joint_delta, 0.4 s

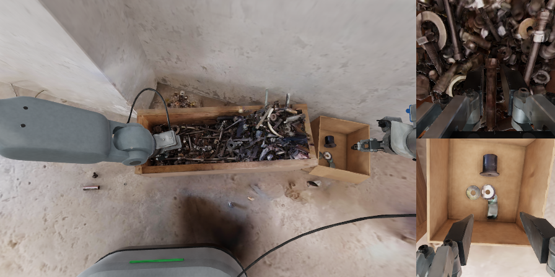R joints 2 7 -73 66 84 -41 -13, 351 -695 221, 15 -11 -98, -11 -99 9, 51. L joints -19 -83 109 -87 -91 33 -17, 406 -10 123, 20 -9 -98, -96 -21 -17, 17. Camera 227 -158 868, 27 -1 -96, -5 -100 0

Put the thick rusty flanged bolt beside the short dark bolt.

R500500500500500500500501 L409535464396452545481483
